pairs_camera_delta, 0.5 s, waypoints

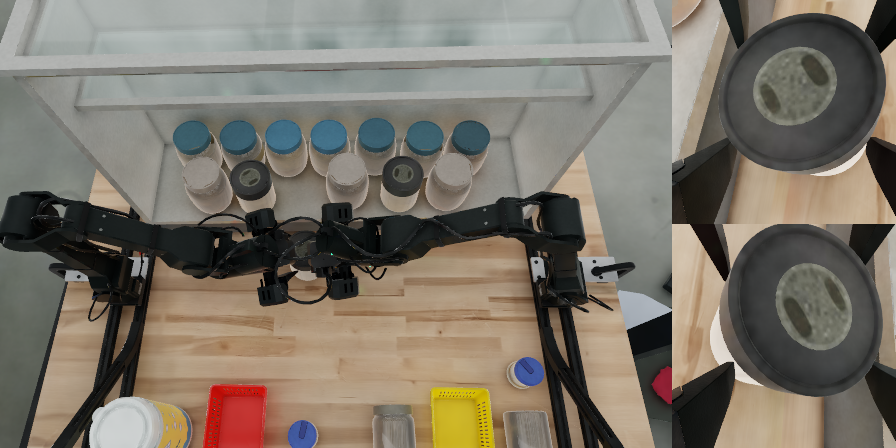R -27 55 1015, -54 4 84, -8 -100 0, 70. L -96 64 1012, 58 -3 81, 18 98 -9, 70. Camera 1051, -2 -41 -91

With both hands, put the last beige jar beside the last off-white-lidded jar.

R: position x=-4 y=-3 z=-18 rotation rx=-0.3 ry=-1.2 rz=-0.2 grip=-1 | L: position x=+2 y=-8 z=-16 rotation rx=+0.2 ry=+1.3 rz=-0.8 grip=-2
